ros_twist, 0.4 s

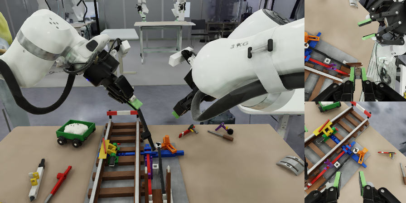R 471 -112 250, 47 42 -77, 73 -68 7, 33. L 460 18 276, -18 -75 -64, -72 -35 60, 11. Camera -108 -34 557, 90 1 -43, 1 -100 -1

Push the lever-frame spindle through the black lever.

right_twist: {linear: {x: 0.068, y: -0.098, z: -0.077}, angular: {x: 0.09, y: -0.05, z: 0.02}}
right_gripper: {position: 0.033}
left_twist: {linear: {x: -0.057, y: 0.002, z: 0.016}, angular: {x: 0.22, y: -0.30, z: -0.54}}
left_gripper: {position: 0.000}
